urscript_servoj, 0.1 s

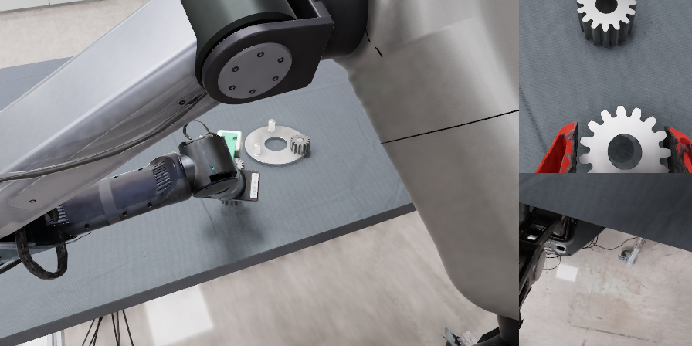R joints 33 123 -25 9 -89 84, 153 -243 183, -33 1 -94, 26 -96 -10, 98. L joints 25 122 -26 103 77 -66, 214 180 42, 55 -33 -77, -50 -86 1, 42. Camera -320 362 579, 69 -30 -66, -41 -91 0
servoj([0.5687, 2.1527, -0.4292, 0.1576, -1.5514, 1.4591]) # right
rq_move(1) # right
servoj([0.4339, 2.1300, -0.4553, 1.7984, 1.3477, -1.1468]) # left
rq_move(146) # left

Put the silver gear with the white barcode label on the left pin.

servoj([0.3489, 2.1420, -0.3776, 1.7395, 1.4230, -1.1365]) # left
rq_move(255) # left
